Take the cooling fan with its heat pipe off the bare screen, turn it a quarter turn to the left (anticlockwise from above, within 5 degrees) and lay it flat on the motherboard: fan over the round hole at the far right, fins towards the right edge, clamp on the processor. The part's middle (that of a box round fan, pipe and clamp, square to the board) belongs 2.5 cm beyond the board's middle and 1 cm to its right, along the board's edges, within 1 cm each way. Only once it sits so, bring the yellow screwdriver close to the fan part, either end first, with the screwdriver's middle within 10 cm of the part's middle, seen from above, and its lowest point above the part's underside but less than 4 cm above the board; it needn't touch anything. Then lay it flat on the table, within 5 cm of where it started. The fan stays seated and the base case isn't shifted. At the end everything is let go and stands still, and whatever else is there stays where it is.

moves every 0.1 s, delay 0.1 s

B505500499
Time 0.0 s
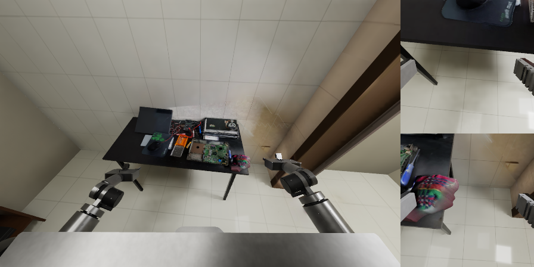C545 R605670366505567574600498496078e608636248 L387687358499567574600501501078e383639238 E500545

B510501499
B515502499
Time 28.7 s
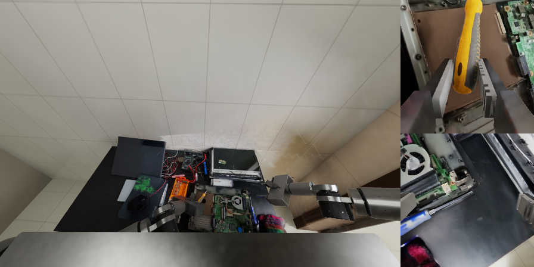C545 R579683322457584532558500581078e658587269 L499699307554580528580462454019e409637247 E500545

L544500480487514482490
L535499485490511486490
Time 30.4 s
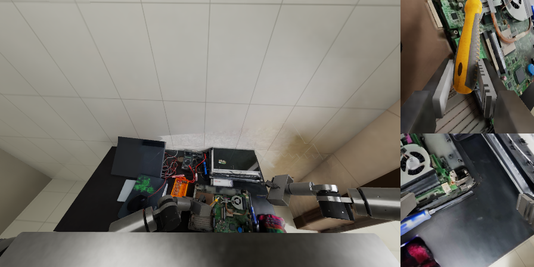C545 R579683322457584532558500581078e658587269 L504698306560577522577453456019e410636249 E500545

L453499520512482518490
L454499520512482518490
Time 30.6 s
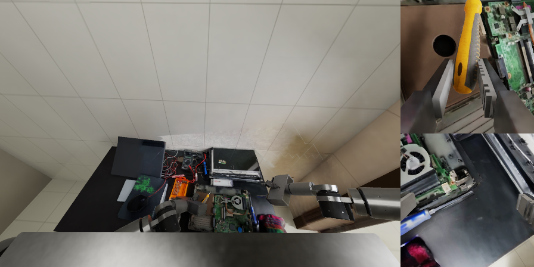C545 R579683322457584532558500581078e658587269 L496698310548581533585464462019e411637243 E500545

L460498518510484516490
L465498516509487515490e505499497
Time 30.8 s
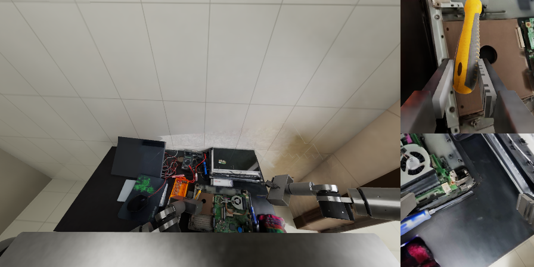C545 R579683322457584532558500581078e658587269 L486698314532583546594479472019e413637239 E500545

L475507511507490511490e500500504
L482516508505493507490
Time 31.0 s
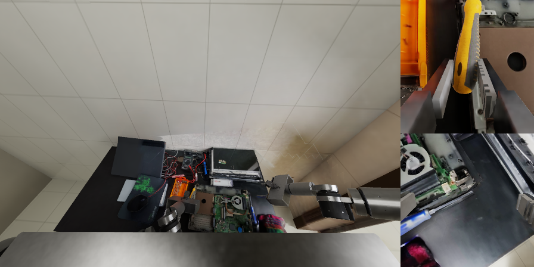C545 R579683322457584532558500581078e658587269 L479699317517583554598491482019e415637238 E500545

L491517504502497503490
L498516501
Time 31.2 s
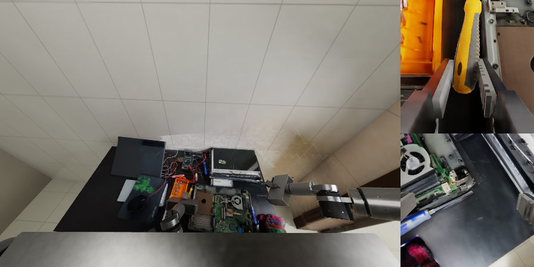C545 R579683322457584532558500581078e658587269 L477703317514582556599494484019e415637239 E500545

L499514501
L499511501
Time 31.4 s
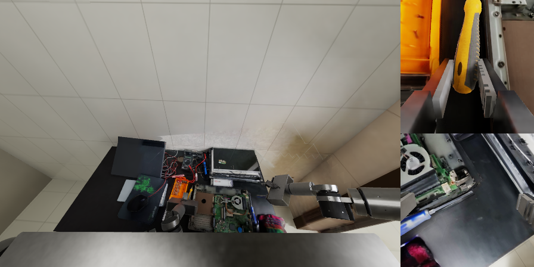C545 R579683322457584532558500581078e658587269 L477706318514582556599494484019e415637239 E500545

L500509501
L500508500
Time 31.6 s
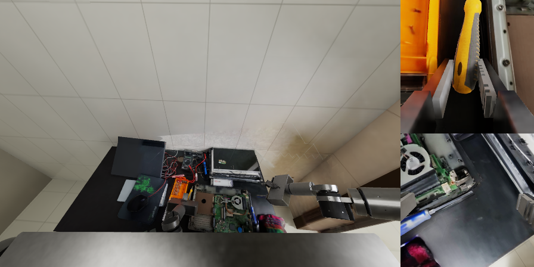C545 R579683322457584532558500581078e658587269 L477708318514582556599494484019e415637240 E500545

L499504500500500501514
hold
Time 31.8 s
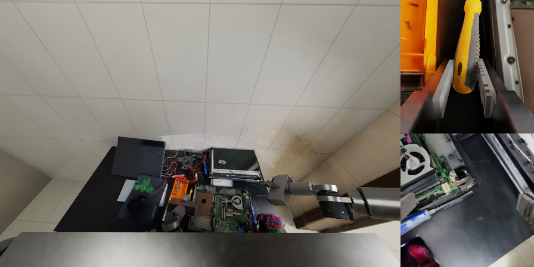C545 R579683322457584532558500581078e658587269 L477709318514582556599494484026e415636240 E500545

L500500500500500500496
L500501500500500500488
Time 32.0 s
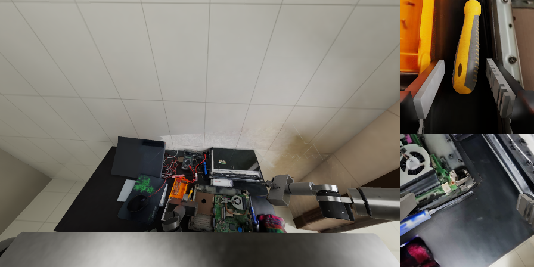C545 R579683322457584532558500581078e658587269 L477709318513582556599495484025e415636240 E500545

hold
hold
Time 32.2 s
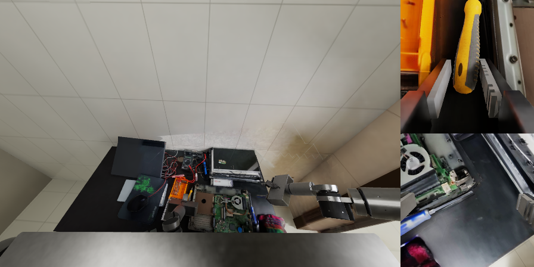C545 R579683322457584532558500581078e658587269 L477709318513582556599495484022e415636240 E500545

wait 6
L500495500
L500489500
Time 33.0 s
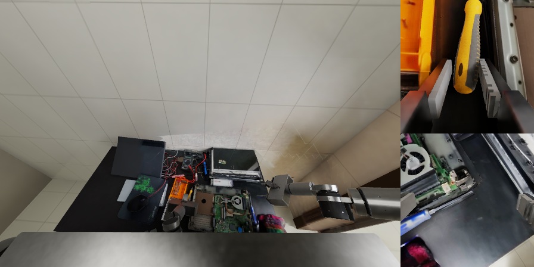C545 R579683322457584532558500581078e658587269 L476708318513582556599495484022e415636240 E500545

L500483499
L500478499
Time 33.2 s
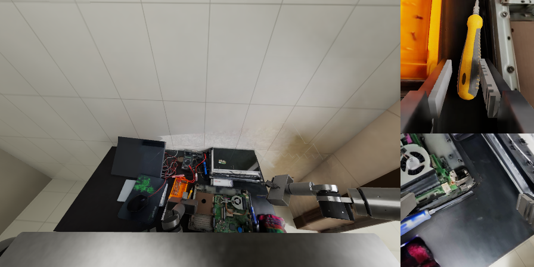C545 R579683322457584532558500581078e658587269 L476705319513582556599495484022e415636240 E500545

L498477494
L496477490
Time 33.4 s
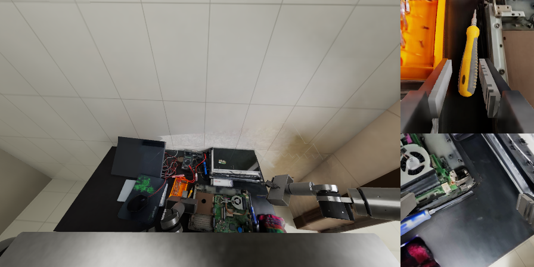C545 R579683322457584532558500581078e658587269 L476698318513581557599495484022e415637238 E500545

L495478488
L495479488
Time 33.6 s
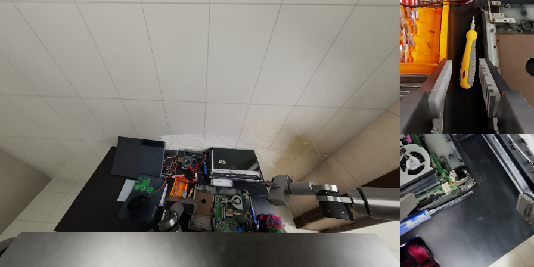C545 R579683322457584532558500581078e658587269 L475694316513582556599495485022e415637236 E500545

L497486491
L498492495
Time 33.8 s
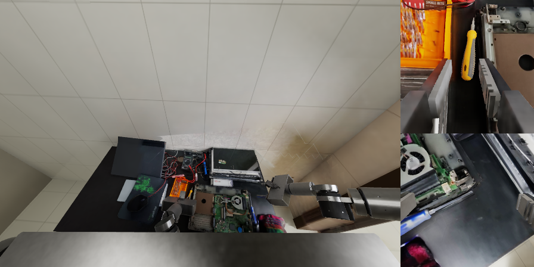C545 R579683322457584532558500581078e658587269 L475690314513582556599495485022e414637233 E500545

L499496498
hold
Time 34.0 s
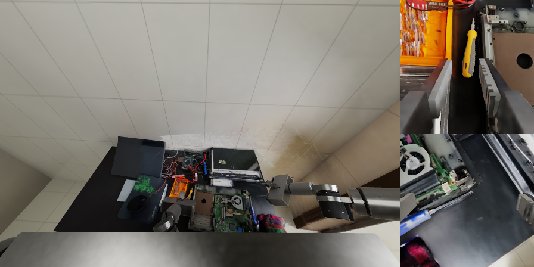C545 R579683322457584532558500581078e658587269 L474689313513582556599495485022e414637233 E500545

hold
hold
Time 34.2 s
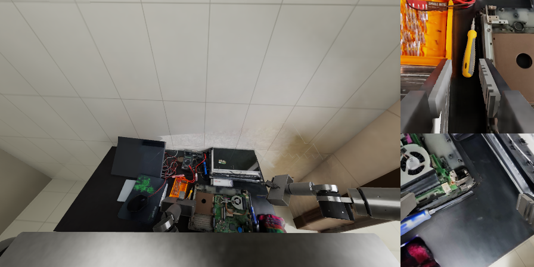C545 R579683322457584532558500581078e658587269 L474689313513582556599495485022e414637233 E500545

hold
hold
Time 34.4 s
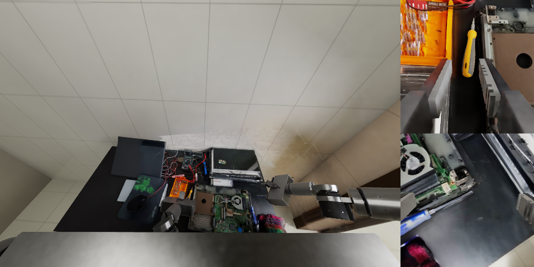C545 R579683322457584532558500581078e658587269 L474689313513582556599495485022e414637233 E500545

hold
hold
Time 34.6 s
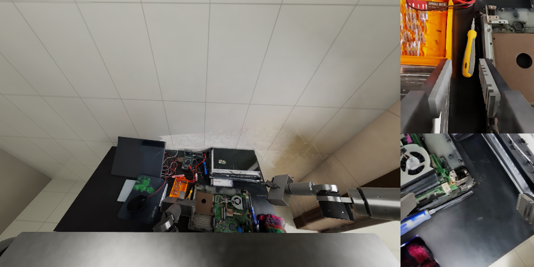C545 R579683322457584532558500581078e658587269 L474689313513582556599495485022e414637233 E500545

hold
hold
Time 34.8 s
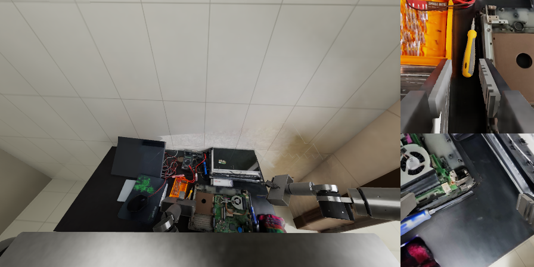C545 R579683322457584532558500581078e658587269 L474689313513582556599495485022e414637233 E500545

hold
hold
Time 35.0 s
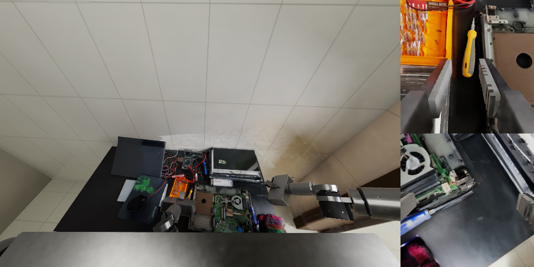C545 R579683322457584532558500581078e658587269 L474689313513582556599495485022e414637233 E500545

hold
hold
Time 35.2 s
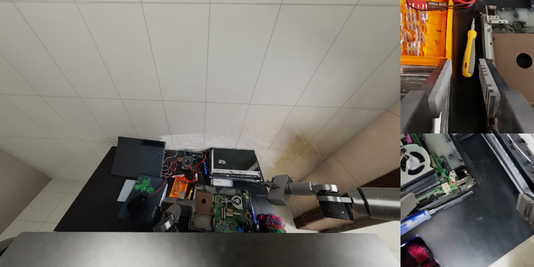C545 R579683322457584532558500581078e658587269 L474689313513582556599495485022e414637233 E500545

done
